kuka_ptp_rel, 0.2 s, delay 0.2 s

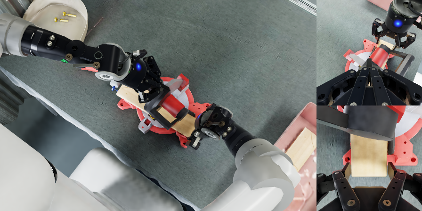R joints -85 -18 138 -75 21 -23 19, 402 -140 58, 1 20 -98, 100 4 2, 70. L joints -62 28 -78 -102 -24 11 -51, 412 -13 211, 31 -55 -78, -88 -48 -1, 0. Camera 138 -179 1102, 24 16 -96, 56 -83 0

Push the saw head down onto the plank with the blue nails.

L: PTP_REL {A1 1.71, A2 0.30, A3 0.23, A4 -1.04, A5 -1.39, A6 0.52, A7 0.00}
